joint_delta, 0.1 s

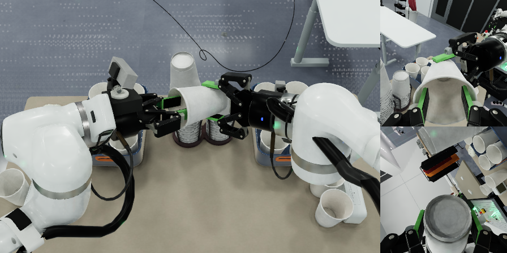R joints 30 -19 0 -129 95 148 15, 497 -32 411, 45 85 -27, -52 1 -85, 70. L joints -49 -25 12 -131 -81 156 75, 463 19 430, 42 -86 -28, -81 -49 33, 56. Camera 0 -4 1058, 55 1 -83, 0 -100 -2

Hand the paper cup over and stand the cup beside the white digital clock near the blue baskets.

R497478495482487494510519 L510474501479525494483501
